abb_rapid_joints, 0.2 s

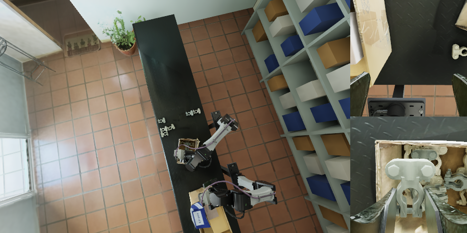R joints 32 100 91 -52 22 49, 371 -39 192, 59 -8 -80, -32 -93 -15, 28. L joints -14 85 112 -86 -8 -11, 277 175 329, 52 1 -85, -1 -100 -1, 87. Camera 411 -145 1331, -4 -17 -98, -97 25 0
T_ROB_R: MoveAbsJ [32.4,99.8,91.5,-52.1,22.4,48.6], vmax, fine, tool0;
T_ROB_R: g_MoveTo 28.5;
T_ROB_L: MoveAbsJ [-14.3,84.8,112.0,-86.4,-7.6,-11.2], vmax, fine, tool0;
T_ROB_L: g_MoveTo 87.0;

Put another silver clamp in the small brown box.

T_ROB_R: MoveAbsJ [32.0,102.1,85.2,-45.2,22.1,48.8], vmax, fine, tool0;
T_ROB_R: g_MoveTo 0.0;
